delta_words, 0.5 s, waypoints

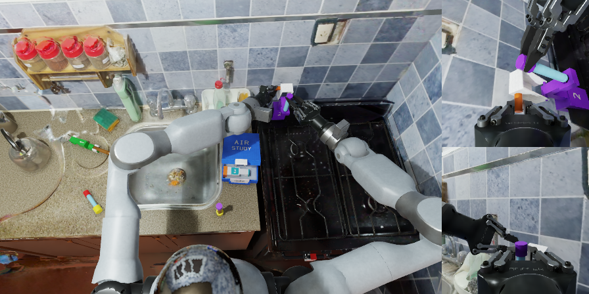R 237 905 637, -60 4 80, 80 0 60, 22. L 196 936 701, 57 42 71, 2 85 -52, 16. Camera 1143, -2 90 43, 100 2 0

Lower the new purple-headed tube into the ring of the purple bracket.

R down 15 away 1 tipaway 0 close 22 L right 0 tipaway 0 close 16
